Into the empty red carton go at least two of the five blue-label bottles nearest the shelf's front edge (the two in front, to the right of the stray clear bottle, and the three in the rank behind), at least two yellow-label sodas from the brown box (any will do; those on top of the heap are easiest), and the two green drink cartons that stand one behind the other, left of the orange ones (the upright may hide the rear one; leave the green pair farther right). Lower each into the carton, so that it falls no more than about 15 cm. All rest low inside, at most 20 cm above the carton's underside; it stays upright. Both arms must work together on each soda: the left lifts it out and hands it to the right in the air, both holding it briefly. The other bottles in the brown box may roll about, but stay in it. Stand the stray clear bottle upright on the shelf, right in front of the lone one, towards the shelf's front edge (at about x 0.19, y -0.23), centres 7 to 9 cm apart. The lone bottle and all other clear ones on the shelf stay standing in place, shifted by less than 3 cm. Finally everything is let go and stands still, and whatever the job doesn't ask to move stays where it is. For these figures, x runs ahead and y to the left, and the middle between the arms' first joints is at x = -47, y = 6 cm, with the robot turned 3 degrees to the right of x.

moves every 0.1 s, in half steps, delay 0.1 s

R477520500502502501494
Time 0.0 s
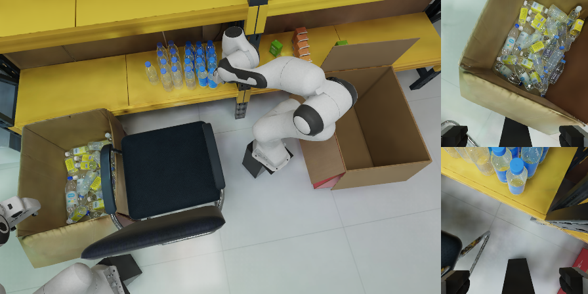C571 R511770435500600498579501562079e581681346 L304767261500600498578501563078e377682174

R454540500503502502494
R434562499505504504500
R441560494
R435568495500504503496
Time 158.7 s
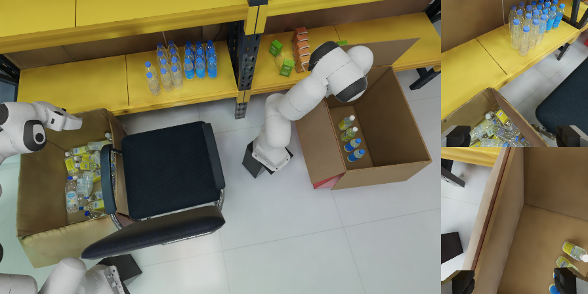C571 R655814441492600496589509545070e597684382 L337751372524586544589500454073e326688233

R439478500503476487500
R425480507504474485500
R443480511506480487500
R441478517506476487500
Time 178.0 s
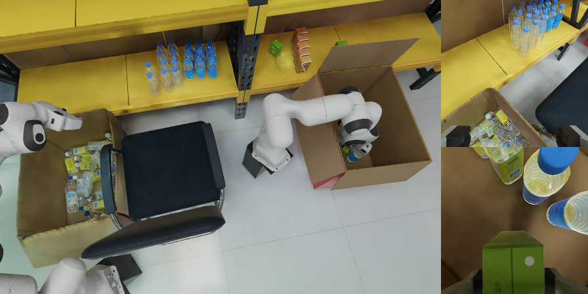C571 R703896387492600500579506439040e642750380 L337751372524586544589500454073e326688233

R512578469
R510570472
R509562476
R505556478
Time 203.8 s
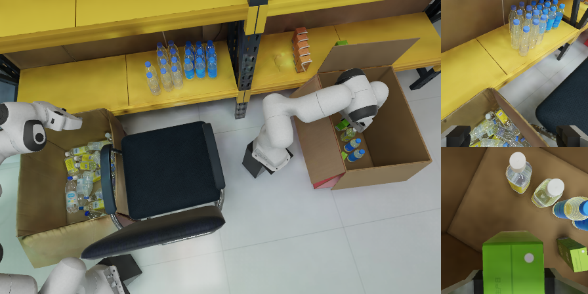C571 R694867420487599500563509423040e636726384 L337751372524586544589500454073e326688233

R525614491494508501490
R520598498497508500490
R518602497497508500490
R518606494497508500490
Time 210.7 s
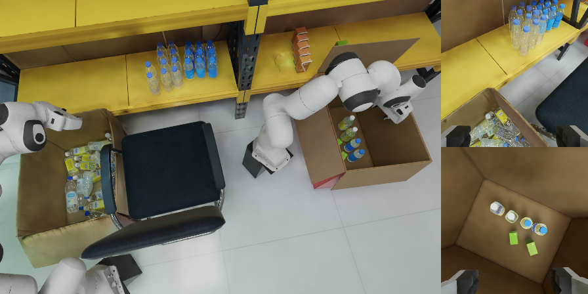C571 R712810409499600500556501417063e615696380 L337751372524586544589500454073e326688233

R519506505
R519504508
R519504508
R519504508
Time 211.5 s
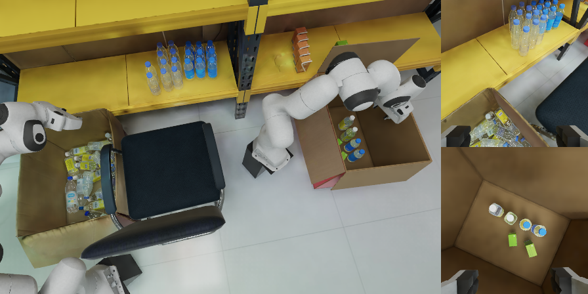C571 R714811410500600500556500417063e616697381 L337751372524586544589500454073e326688233

hold
hold
R497496500
R497496500
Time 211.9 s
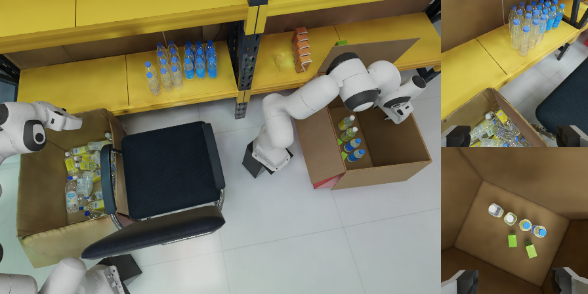C571 R714811410500600500556500417063e617697381 L337751372524586544589500454073e326688233

R497498500
R497498500
R497498500
R497498500
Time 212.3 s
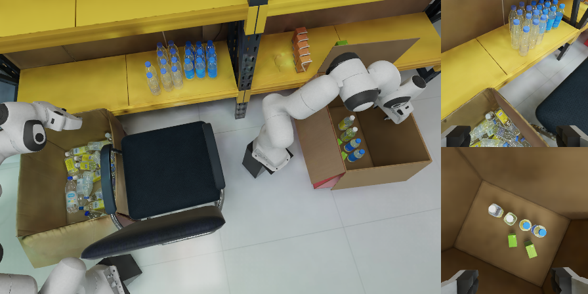C571 R714811410500600500555500417063e617697381 L337751372524586544589500454073e326688233

R497498500
R497498500
R497498500
R497498500
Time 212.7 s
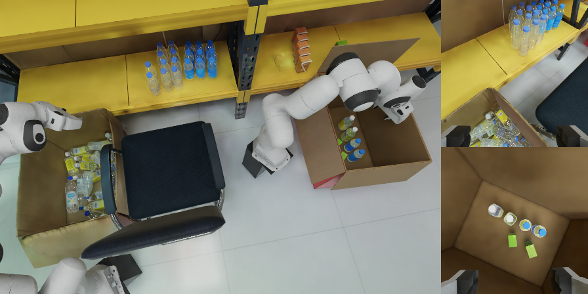C571 R714811410500600500555500417063e617697381 L337751372524586544589500454073e326688233

hold
hold
hold
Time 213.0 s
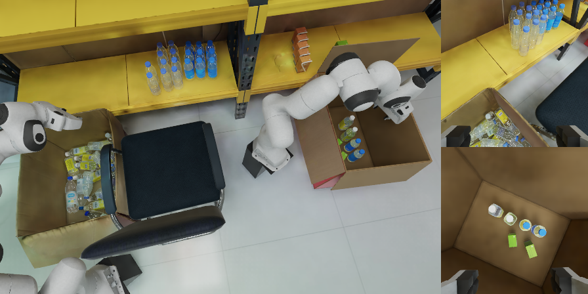C571 R714811410500600500555500417063e617697381 L337751372524586544589500454073e326688233

hold
hold
hold
R497498498
done
